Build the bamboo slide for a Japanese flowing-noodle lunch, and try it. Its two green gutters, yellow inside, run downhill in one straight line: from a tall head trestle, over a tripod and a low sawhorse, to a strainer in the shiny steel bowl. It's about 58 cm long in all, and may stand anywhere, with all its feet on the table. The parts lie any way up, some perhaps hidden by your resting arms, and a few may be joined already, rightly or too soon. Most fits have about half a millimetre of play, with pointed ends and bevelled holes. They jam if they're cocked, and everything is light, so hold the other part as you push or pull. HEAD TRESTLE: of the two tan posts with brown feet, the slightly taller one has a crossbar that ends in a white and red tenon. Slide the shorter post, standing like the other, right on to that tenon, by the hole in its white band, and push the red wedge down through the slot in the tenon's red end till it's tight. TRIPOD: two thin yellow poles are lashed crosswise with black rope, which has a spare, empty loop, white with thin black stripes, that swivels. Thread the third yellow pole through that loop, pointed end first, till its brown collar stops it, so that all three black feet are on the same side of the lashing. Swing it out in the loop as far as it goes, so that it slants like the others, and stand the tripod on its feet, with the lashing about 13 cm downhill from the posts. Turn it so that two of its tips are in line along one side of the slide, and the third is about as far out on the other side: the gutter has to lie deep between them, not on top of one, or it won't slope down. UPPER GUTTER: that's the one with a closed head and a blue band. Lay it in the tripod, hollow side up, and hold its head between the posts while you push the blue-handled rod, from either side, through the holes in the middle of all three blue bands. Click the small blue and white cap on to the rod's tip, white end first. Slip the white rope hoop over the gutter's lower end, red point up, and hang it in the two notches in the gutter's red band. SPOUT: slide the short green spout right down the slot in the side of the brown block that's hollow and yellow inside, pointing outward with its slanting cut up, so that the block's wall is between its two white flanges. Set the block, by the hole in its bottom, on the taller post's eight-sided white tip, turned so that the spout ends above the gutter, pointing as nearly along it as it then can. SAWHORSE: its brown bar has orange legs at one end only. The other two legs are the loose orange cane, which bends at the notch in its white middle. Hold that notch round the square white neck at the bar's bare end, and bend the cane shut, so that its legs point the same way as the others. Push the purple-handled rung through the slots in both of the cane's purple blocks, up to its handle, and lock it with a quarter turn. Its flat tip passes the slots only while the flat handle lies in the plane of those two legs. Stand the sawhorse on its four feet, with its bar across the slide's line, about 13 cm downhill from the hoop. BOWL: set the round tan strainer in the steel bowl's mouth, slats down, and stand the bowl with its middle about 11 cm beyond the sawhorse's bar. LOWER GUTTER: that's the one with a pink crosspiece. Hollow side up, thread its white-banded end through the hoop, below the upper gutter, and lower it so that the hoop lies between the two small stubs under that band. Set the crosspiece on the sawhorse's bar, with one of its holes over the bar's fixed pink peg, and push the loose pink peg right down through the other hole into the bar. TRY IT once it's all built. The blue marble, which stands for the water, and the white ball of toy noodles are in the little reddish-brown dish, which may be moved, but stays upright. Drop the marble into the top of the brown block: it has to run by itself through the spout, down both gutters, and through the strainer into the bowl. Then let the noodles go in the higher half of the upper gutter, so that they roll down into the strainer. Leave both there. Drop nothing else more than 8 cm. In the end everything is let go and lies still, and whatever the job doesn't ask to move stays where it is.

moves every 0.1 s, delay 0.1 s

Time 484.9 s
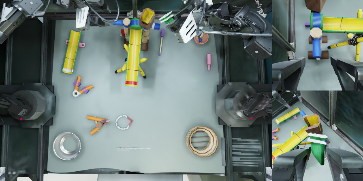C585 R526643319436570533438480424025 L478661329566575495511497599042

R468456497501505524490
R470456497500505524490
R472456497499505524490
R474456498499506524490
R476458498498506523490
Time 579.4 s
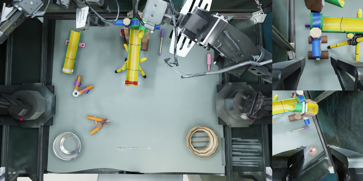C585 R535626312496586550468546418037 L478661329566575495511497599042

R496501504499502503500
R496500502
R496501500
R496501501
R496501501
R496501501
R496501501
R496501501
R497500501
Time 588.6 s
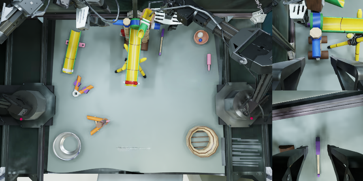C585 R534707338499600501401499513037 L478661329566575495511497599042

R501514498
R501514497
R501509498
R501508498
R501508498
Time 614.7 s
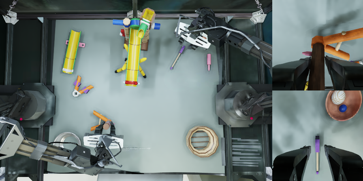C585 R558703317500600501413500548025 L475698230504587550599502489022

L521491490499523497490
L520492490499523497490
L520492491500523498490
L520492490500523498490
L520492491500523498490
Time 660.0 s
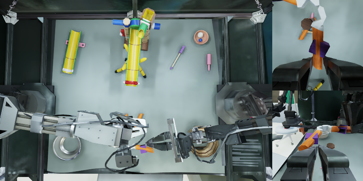C585 R511670214403517483517501401000 L491668234501600501598499520015

R497498485499506500500 L490506499500491502490
R496497487499505501500 L491505499500491501490
R495497489499506501500 L491506499500490502490
R496497486500505502500 L491505499501490501490
R497497488 L493506499501494502490
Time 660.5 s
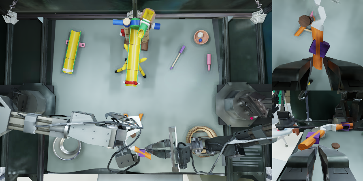C585 R510671209402518493507500400000 L488668234501600501593499535015

R496496489500502501500 L494506499500495501490
R496496489500503501500 L493506500500494502490
R495496488500504501500 L492506499500492502490
R496496487500504501500 L493506499500492502490
R497496490 L494506499501494502490
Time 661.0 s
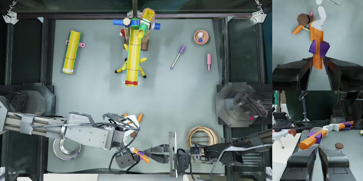C585 R509671206402518500500500400000 L486668233501600500589499545015

R498496492 L495506500501497501490
R498496494 L497506501
R498496495 L498506500
R499496495 L498506500
R499496495 L498506500
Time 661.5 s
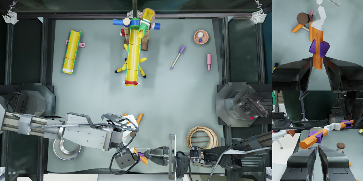C585 R509671206402518501499499400000 L486668233502600501589498546015

R499496495 L497507501
R499496495 L497507501
R499496495 L498505501
R499496496 L499504500
R499497497 L499504500
R499498498 L499504500
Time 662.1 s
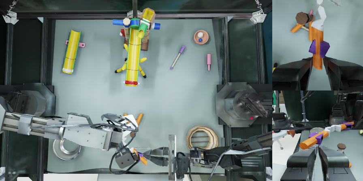C585 R509670205402517500500500400000 L485669233501600501589498546015

R499498498 L499504501
R499498498 L499504501
R500498499 L499504501
L499503501
L499503500
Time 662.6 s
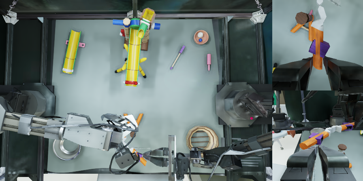C585 R508670205401517500500500400000 L485669233501600501588499547015

L499503500
L499503500
L500503500
L500502500
hold
R511497502500499501500 L500502500
R521496504500497500500
R530497506500497500500 L500502500
R532499509500497499500 L500502500
R522502508
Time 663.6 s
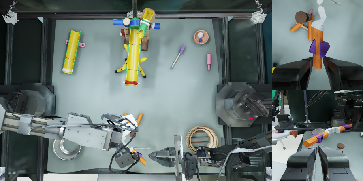C585 R516667205401515496504500400000 L485669233501600501588499547015

R511503506
R504506506 L497512498
R503507505 L495521497501500501490
R503507505 L494524496
R502506504 L495519495
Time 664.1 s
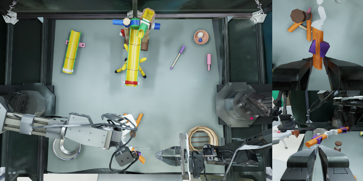C585 R519667206401515495505500400000 L483675233500600502588499547015

R502506504 L497516496
R502506504 L499513498
R502506504 L500512499
R502506504 L499510499
R502506504 L499507499
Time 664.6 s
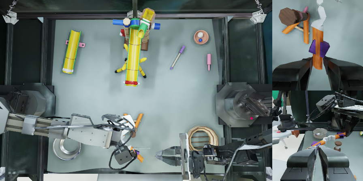C585 R519667206401516495505500400000 L483681232500600502588499547015

R501504503 L502504501
R501503503 L505503502
R500502502 L507501504
R500502502 L507499503
L507497503
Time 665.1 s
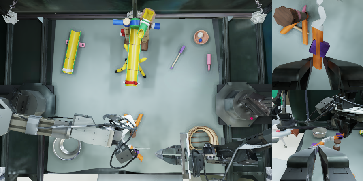C585 R519668206401516495505500400000 L483683232498600502588500547015

L506496502
L505496501
L505495501
L506495501
L505496501
L504497501
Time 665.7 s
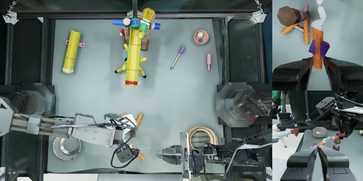C585 R519668207401517495505500400000 L484682233499600502588500547015

L503498501
L503497501
L503497501
L503497501
L503497501
L503497501
L503497501
L503497500
L503498500
L502498500
L502498501
L502498500
L502498500
L502498500
L502498500
L502498500
L502498500
L502498501
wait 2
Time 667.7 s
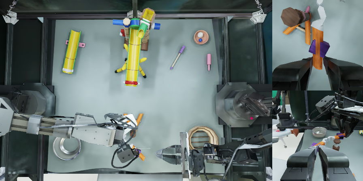C585 R519668207401517495505500400000 L485682233499600502588499547015

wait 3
L502500501501500501490
L504500503
L505501503
L506500504
L506500504
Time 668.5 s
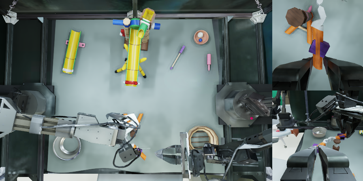C585 R519668207401517495505500400000 L486682234499600503588500547015

L506501505
L504500503
L502501502
hold
hold
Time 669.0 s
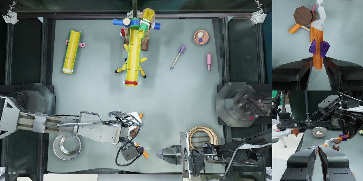C585 R519668207401517495505500400000 L488682235499600503588500547015

hold
L502500501500499500490
L504500502
L504500503
L504500503
L504500502
L503500502
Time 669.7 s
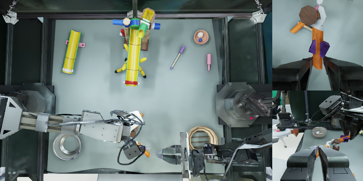C585 R519668207401517495505500400000 L489682236499600503588500548015

L502500502
L502500501
L502501501
L502501501
L502500502
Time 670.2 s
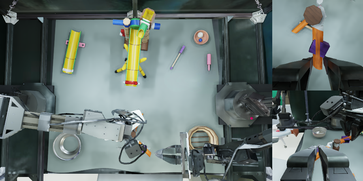C585 R519668207401517495505500400000 L490682236499600503588500547015

L501501501
hold
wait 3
R500495485503493500500
R499489470505486500500
R499488473504487500500
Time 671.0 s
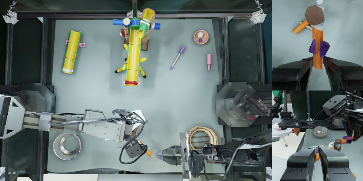C585 R519668203402518489512503401000 L491682237499600503588500547015

R500483470504486501500
R501480466506483501500
R503478461508480502500
R505476462509480502500
R507477465510480503500
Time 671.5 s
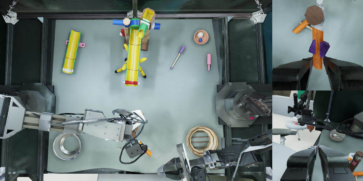C585 R521663189408521466537514408000 L491682237499600503588500547015

R508478467510480503500
R509478470511481504500
R509479473512482505500
R510480476513483505500
R510481479514484505500
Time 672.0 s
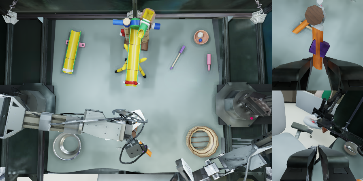C585 R526658177420527446560533427000 L491682237499600503588500547015

R510483481514484505500
R510485483514485505500
R508487486515486505500
R507489488515486505500
R506491491515487505500
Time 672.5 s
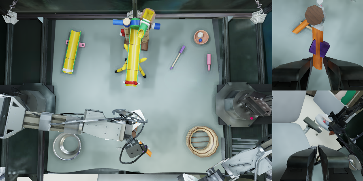C585 R530655170432537436572553454000 L491682237499600503588500547015

R505492493516488505500
R502494495517489504500
R500496497517489504500
R498500499518490504500
R496504500518491503500
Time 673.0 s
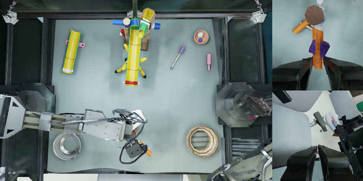C585 R532656169441551437574566485000 L491682237499600503588500547015

R493506501519491502500
R492507502520491502500
R490508504520493502500
R489508506520493502500
R488508507520493502500
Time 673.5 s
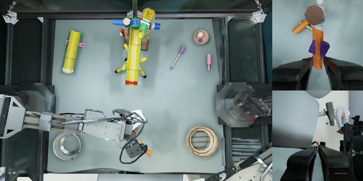C585 R529662172447568450572568517000 L491682237499600503588500547015

R487508508520493501500
R486510510520494500500
R484509512520495500500
R483509513520496500500
R483509514521496500500
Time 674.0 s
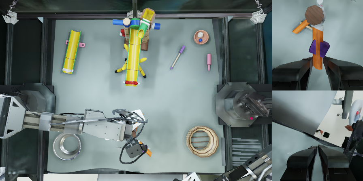C585 R522669178451583473568556547000 L491682237499600503588500547015

R483508516521496500500
R482506517521496499500
R482505519521497499500
R482504519521498499500
R482502520521498499500
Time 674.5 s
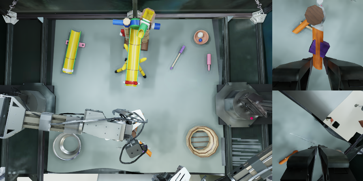C585 R516673186453588497567538564000 L491682237499600503588500547015

R482502520522498498500
R482500522522499498500
R483498523522500498500
R484496522520500498500
R486495520519501498500
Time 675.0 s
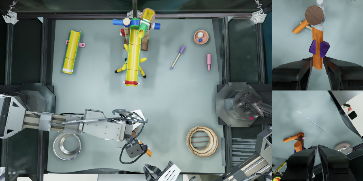C585 R508676196457585529566508574000 L491682237499600503588500547015

R491495513512501499500
R495499507507500500500
R496503504504500501500
R497503503503500500500
R498503501
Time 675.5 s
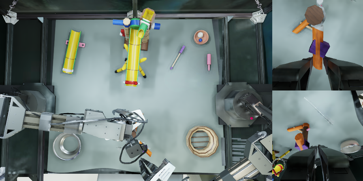C585 R506678200458582538567500574000 L491682237499600503588500547015

R499504501
R500504499
R501505500
R501506500
R501504501
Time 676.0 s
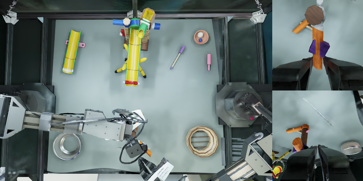C585 R505681199458582538567500574000 L491682237499600503588500547015

hold
R502499501
R502499501
R502499501
R502499501
R502498501
R501497501
R501498501
R502498500
R501497501
R501497501
R502498500
R501498501
R501497501
R502497500
R508497504500497500500
R515498507500493500500
R518493511499491501500
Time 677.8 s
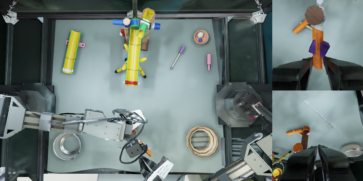C585 R507684201458582538565498576000 L491682237499600503588500547015

R519490512499490501500
R518491513499489501500
R517492515500489501500
R515493517499490501500
R513494519500490501500
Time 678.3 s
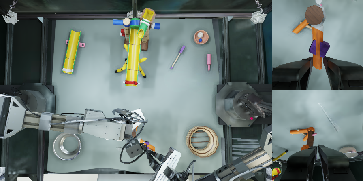C585 R514683206451582530552500585000 L491682237499600503588500548015

R511494521500490500500
R510495522500489500500
R508495523499490500500
R506495524499490501500
R503497524500490500500
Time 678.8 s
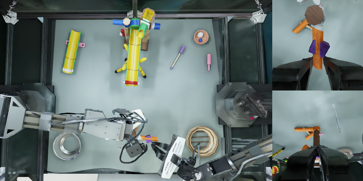C585 R518683215447582521537500593000 L491682237499600503588500548015

R502497524500490500500
R499498524500490500500
R498497524499490501500
R497498521499491500500
R496498519499492500500
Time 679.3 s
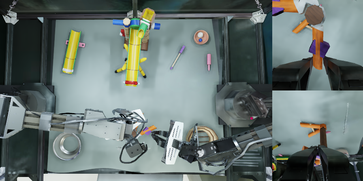C585 R517682224444582513521499598000 L491682237499600503588500548015

R496499514499494500500
R496499511499495500500
R497499509500496500500
R496499509500496500500
R496499509500496500500
